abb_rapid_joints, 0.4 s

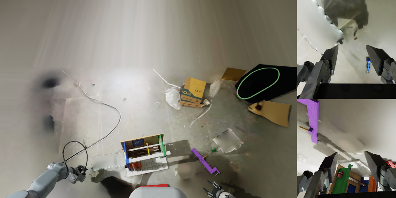R joints -28 10 -85 99 -156 -16 -20, 227 -335 117, 52 40 -76, -81 50 -29, 49. L joints 34 -14 52 -75 25 -24 18, 303 476 79, 16 -24 -96, -83 49 -26, 49. Camera 41 14 1564, 50 2 -87, 1 -100 -2
T_ROB_R: MoveAbsJ [-28.1,9.5,-84.9,98.6,-155.6,-16.2,-20.0], vmax, fine, tool0;
T_ROB_R: g_MoveTo 49.1;
T_ROB_L: MoveAbsJ [33.8,-14.2,51.9,-75.3,24.7,-23.8,18.1], vmax, fine, tool0;
T_ROB_L: g_MoveTo 49.3;

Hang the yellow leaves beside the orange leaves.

T_ROB_R: MoveAbsJ [-28.3,7.3,-85.4,95.5,-156.6,-15.7,-18.7], vmax, fine, tool0;
T_ROB_R: g_MoveTo 50.3;
T_ROB_L: MoveAbsJ [29.4,-17.5,51.1,-70.4,23.2,-26.7,30.6], vmax, fine, tool0;
T_ROB_L: g_MoveTo 50.5;
